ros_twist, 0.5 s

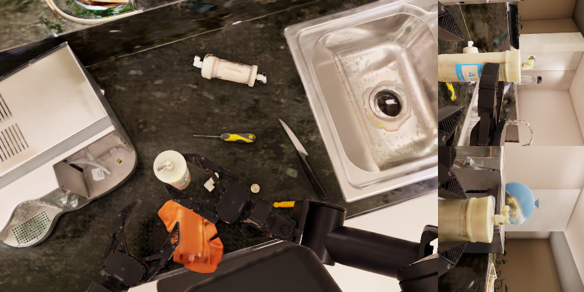R 335 59 206, 71 70 8, 70 -71 0, 56. L 271 108 168, 70 -72 -1, -72 -70 0, 88. Camera 167 12 1148, 20 -6 -98, -29 -96 0

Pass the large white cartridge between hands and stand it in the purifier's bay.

right_twist: {linear: {x: 0.000, y: -0.001, z: -0.001}, angular: {x: 0.00, y: 0.00, z: 0.00}}
right_gripper: {position: 0.016}
left_twist: {linear: {x: 0.000, y: 0.001, z: -0.001}, angular: {x: 0.00, y: 0.00, z: 0.00}}
left_gripper: {position: 0.089}
